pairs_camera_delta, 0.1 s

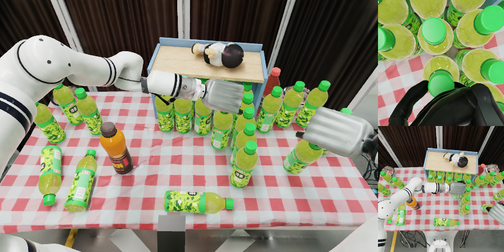R 315 40 552, 8 53 85, -86 -40 32, 29, tips -33 98 110, -52 121 132, -44 85 76, -55 85 59, -71 83 44. L 111 -55 694, 7 46 88, 95 23 -20, 29, tips 27 97 111, 49 122 134, 51 84 90, 60 82 69, 72 87 49. Camera 704, 0 -65 -76

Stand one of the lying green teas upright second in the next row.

R: position x=-12 y=-19 z=-15 rotation rx=-0.6 ry=+0.1 rz=-0.7 grip=-29 thumb thumb_x=+0 thumb_y=+0 thumb_z=+0 index index_x=+0 index_y=+0 index_z=+0 | L: position x=+3 y=+6 z=+9 rotation rx=-0.5 ry=+0.3 rz=+0.5 grip=-29 thumb thumb_x=+0 thumb_y=+0 thumb_z=+0 index index_x=+0 index_y=+0 index_z=+0
